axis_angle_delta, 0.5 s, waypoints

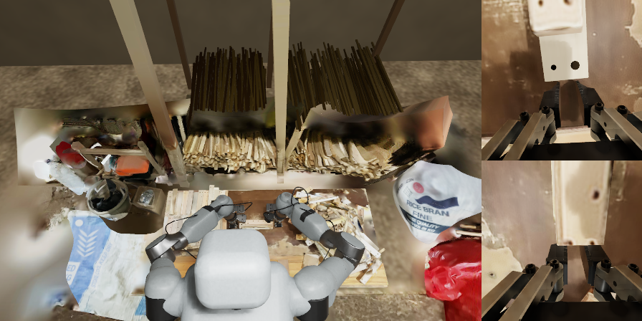R 433 -193 23, 0 5 -100, 100 -1 0, 17. L 431 30 14, -1 -15 -99, -100 2 1, 18. Camera -95 -33 1542, 54 2 -84, 0 -100 -3

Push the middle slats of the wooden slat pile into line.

right position: 0.0 2.1 -0.1; rotation: -1.00 0.02 0.01 3.3; gripper: 1.6
left position: 0.2 -3.0 0.1; rotation: -0.78 -0.62 0.06 0.5; gripper: 1.6
